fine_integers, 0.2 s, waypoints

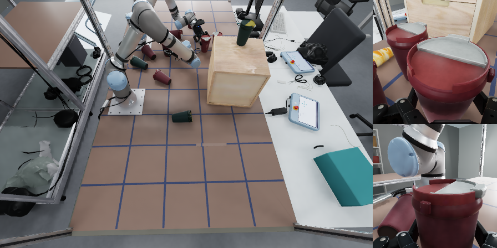R 288 155 94, -72 69 -9, 69 72 0, 78. L 632 213 93, 46 -78 -43, -86 -51 0, 78. Camera 422 -1121 993, 2 48 -87, 100 -2 1
28791,15537,9393,-6332,-15700,-5770,7843,63223,21274,9317,19840,-11312,12612,7836

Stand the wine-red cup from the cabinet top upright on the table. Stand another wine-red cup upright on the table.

28789,15522,8310,-6383,-15695,-5717,3772,63227,21277,8234,19786,-11364,12581,3825
